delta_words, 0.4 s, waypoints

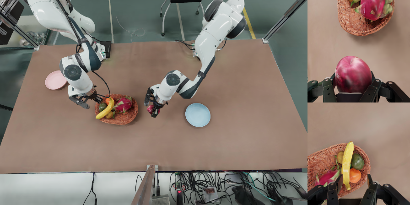R -412 809 323, -16 99 3, -87 -16 47, 57. L -22 876 260, -29 94 -18, 17 23 96, 68. Camera 1050, -2 94 35, 100 3 0

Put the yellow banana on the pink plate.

R right 50 down 64 near 11 cw 5 tipleft 2 open 1 L right 105 down 1 away 20 tipaway 10 cw 1 tipright 10 close 40
